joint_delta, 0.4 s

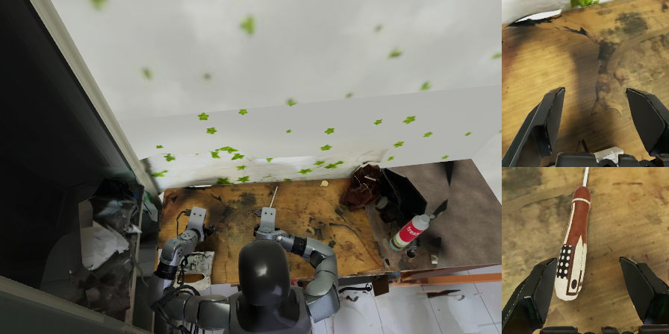R joints -64 -25 53 -6 110 11 -90, 313 -43 63, 55 -14 -82, -26 -96 -1, 58. L joints -36 65 1 -18 -87 71 20, 323 184 125, 67 -27 -70, -35 -93 2, 57. Camera -133 46 1145, 56 -4 -83, -9 -100 -1

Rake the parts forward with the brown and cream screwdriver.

R494541485551495502487499 L519522521504529490462500
